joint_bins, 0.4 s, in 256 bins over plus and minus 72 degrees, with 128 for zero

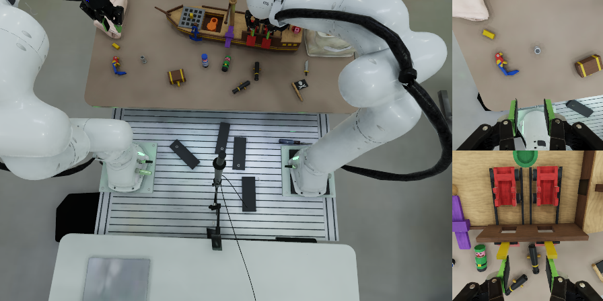R joints 38 0 -10 -120 0 118 39, 474 -155 140, 0 0 -100, -16 -99 0, 52. L joints 1 -30 -4 -133 -2 101 8, 388 380 252, 0 0 -100, -17 -99 0, 38. Camera -240 -26 1003, 25 0 -97, 3 -100 1

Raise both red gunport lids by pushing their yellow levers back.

127 132 127 131 129 128 126 153 128 128 128 128 128 128 128 112
